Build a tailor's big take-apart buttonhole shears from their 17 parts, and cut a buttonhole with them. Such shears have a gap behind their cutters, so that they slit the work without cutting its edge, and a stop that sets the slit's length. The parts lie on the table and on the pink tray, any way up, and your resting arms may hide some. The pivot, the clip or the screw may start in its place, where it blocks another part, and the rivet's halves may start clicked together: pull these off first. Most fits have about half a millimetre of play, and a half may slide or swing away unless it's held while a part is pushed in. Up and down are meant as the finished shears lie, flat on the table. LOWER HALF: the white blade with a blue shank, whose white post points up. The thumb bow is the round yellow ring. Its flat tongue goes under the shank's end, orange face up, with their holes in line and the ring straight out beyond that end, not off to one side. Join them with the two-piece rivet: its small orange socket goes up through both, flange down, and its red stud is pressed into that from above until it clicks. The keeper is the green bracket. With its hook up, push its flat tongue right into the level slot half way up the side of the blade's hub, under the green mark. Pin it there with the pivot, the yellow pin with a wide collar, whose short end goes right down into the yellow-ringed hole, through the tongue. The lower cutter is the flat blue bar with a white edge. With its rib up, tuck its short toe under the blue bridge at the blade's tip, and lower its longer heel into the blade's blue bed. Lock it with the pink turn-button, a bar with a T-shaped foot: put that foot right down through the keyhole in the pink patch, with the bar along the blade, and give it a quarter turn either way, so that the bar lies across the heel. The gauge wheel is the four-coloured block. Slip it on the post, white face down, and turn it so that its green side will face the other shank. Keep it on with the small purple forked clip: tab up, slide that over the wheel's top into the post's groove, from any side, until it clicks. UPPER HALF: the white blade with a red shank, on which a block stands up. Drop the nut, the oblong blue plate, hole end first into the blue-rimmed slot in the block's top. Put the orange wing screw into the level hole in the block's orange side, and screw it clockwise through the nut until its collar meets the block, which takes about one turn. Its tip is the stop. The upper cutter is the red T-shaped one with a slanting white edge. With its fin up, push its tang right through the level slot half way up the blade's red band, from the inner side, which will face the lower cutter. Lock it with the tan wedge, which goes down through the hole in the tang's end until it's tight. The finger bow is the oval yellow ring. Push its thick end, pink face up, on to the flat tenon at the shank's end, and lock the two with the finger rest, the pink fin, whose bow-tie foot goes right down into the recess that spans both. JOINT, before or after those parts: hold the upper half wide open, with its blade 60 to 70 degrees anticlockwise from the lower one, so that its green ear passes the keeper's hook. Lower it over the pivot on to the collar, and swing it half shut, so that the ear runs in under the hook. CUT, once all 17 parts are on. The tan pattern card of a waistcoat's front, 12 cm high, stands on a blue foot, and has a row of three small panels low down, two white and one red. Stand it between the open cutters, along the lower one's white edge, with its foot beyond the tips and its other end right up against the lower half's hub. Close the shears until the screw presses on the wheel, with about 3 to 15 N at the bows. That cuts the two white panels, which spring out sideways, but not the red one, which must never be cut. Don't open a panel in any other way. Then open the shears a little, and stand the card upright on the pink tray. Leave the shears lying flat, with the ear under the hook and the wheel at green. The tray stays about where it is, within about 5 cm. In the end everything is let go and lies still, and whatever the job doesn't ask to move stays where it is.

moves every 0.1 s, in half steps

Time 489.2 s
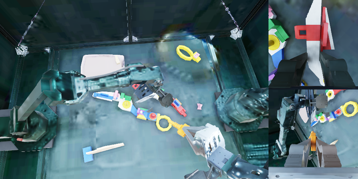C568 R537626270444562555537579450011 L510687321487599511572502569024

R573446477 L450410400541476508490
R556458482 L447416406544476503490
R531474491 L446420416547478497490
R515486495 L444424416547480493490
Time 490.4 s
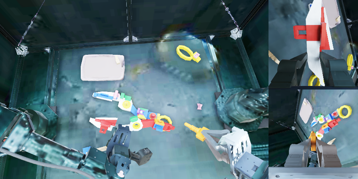C568 R545620267444562555537578449011 L482664276494569572534433567024

L493502487514498485490
L502496500507500491490
L506492503505500494490
L506490503503500494490
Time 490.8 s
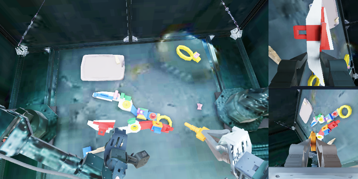C568 R545620267444562555537578449011 L481665275496567574532431565024

L508490503503500494490
L506490503503500494490
L508490501503500494490
L506488503503500494490
L506488501503500494490
L508490501503500494490
L508488501503500494490
L508488501503500494490
L508488501503500494490
R497502506506492481491 L508488501503500494490
R495502514510486463491 L508488501503500494490
R487508527511474437491 L506490501503500494490
R482514536510466421491 L504492498
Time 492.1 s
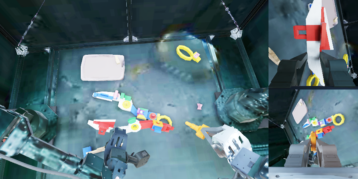C568 R545619269455574551563566460010 L482665276496566575531429564024

R478518540499456413491 L504494498
R480522542491452413491 L504494498
R478526542476444419491 L504494498
R478528540465442426491 L502494498
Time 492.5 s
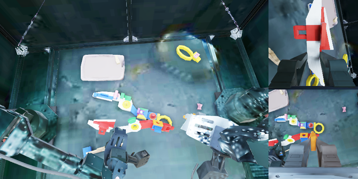C568 R542621276481591538594527481010 L482665276496566575531429564024

R478528540454440441491 L502494498
R478530540447438452491 L502494498
R476534536439438470491 L502494498
R476534536433440483491 L502494498
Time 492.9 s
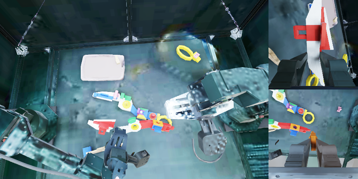C568 R537626284503600500598497522010 L482664276497566575530429564024

R474540534432444501491 L502496498
R476546534430448513491 L502496498
R474546534434454533491
R477544532437458546491
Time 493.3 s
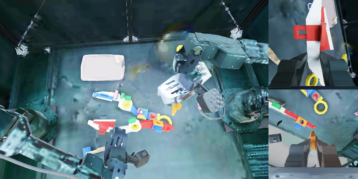C568 R532633291497592461583524550010 L482664276497566575530429564024

R475548526446468561491
R474554521453476566491
R475550506468488553491
R481548494478496538491
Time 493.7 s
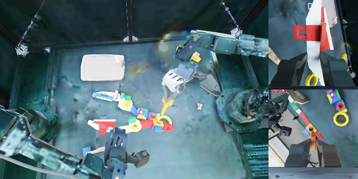C568 R527641295474575440558562552010 L482664276497566575530429564024

R491532487486500519491
R499516494491502507491
R502508498494502501491
R504506498494502499491
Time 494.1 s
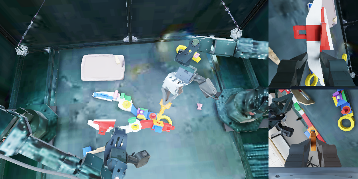C568 R526643293469572437554567551010 L482664276497566575530429564024

R504508498494502497491
R504506498
R504506498
R504506498
R504506498
R504506498
R504504498
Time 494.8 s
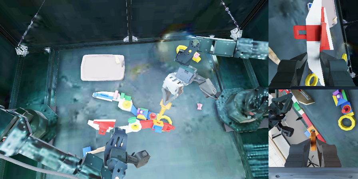C568 R526644293469571437554568549010 L482664276497566575530429564024

R502504500
hold
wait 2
R500506496
R499510492502498498491
